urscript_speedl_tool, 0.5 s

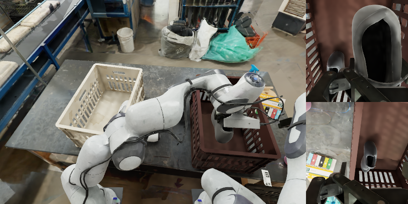R 584 649 353, 1 95 30, -100 0 2, 88. L 356 738 434, 7 99 10, -99 6 11, 68. Camera 1112, -2 79 61, 100 2 0

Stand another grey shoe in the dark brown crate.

speedl(in_tool([-0.001, -0.001, 0.000, 0.00, 0.00, 0.00]), a=5) # right
rq_move(0) # right
speedl(in_tool([0.016, 0.007, 0.146, -0.04, 0.08, 0.01]), a=5) # left
rq_move(175) # left
